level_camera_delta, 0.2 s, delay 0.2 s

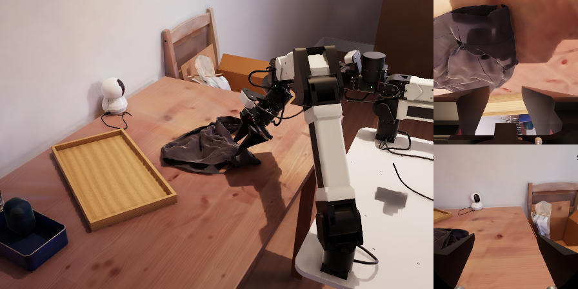R 305 553 1331, -88 6 47, 47 4 88, 88. L 67 644 1073, -61 77 -16, 25 -1 -97, 43. Camera 717, 0 52 86, 100 -1 0

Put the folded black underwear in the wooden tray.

L434483513500551504507
